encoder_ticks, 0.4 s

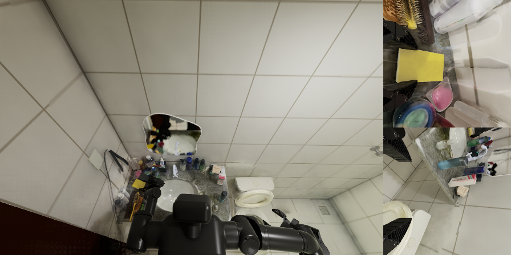R joints 41 -84 56 -67 -104 -82 55, 173 -529 123, 70 56 -44, 62 -78 0, 105. L joints -2 11 -2 -96 56 9 85, 404 423 24, 17 68 -72, 97 -24 0, 62. Camera -99 9 1309, 68 0 -73, 1 -100 1
2515,1087,2683,1280,868,1114,2671,105,2030,2178,2022,952,2690,2149,3010,62

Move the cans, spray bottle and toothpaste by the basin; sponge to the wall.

2515,1087,2683,1280,868,1114,2671,105,2028,2186,2014,961,2698,2135,3007,22
